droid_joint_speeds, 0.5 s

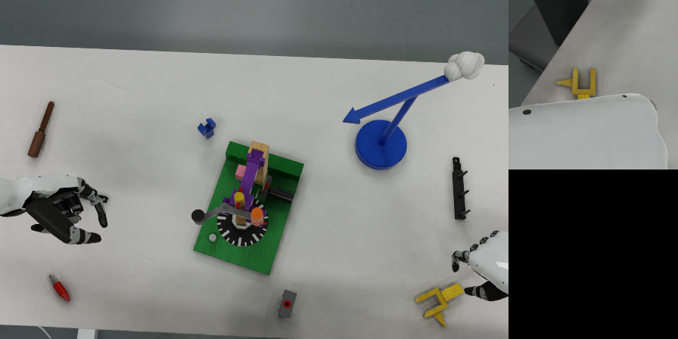R joints 23 -75 33 95 -106 -4 27, 298 -332 61, -26 46 -85, 87 49 0, 30, tips -42 129 184, -42 177 195, -48 131 147, -67 136 137, -87 143 129. L joints -110 71 27 -94 11 -39 29, 318 230 229, -40 -79 -47, 78 -2 -63, 22, tips 18 112 196, 17 170 199, 28 130 154, 49 134 148, 71 139 144. Camera 195 9 956, 30 2 -96, 6 -100 0

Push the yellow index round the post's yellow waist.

[-0.05, 0.01, -0.02, -0.04, -0.08, -0.12, 0.00, 0.61, 0.000, 0.000, 0.000, 0.000, 0.000, 0.000, 0.000, 0.000, 0.000, 0.000, 0.000, 0.000, 0.000, 0.000, 0.000, 0.01, 0.05, 0.01, -0.01, 0.07, -0.02, -0.03, 0.80, 0.000, 0.000, 0.000, 0.000, 0.000, 0.000, 0.000, 0.000, 0.000, 0.000, 0.000, 0.000, 0.000, 0.000, 0.000]
